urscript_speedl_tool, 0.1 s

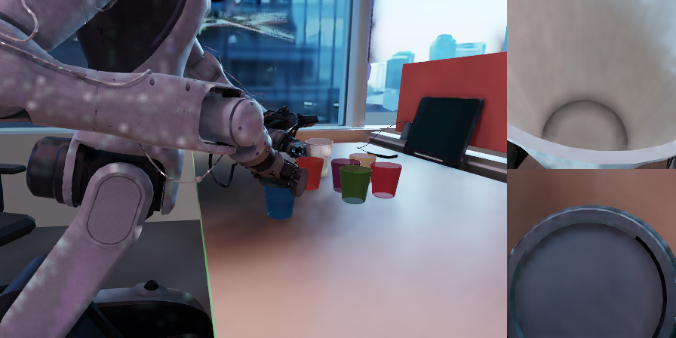R 65 196 714, 44 60 67, 82 4 -57, 99. L 208 220 1054, 66 28 -69, -72 0 -69, 78. Camera 269, 0 23 97, 100 0 0

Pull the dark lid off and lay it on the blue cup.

speedl(in_tool([0.027, 0.002, -0.015, 0.00, 0.00, 0.00]), a=5) # right
rq_move(52) # right
speedl(in_tool([0.000, 0.000, 0.000, 0.00, 0.00, 0.00]), a=5) # left
rq_move(96) # left
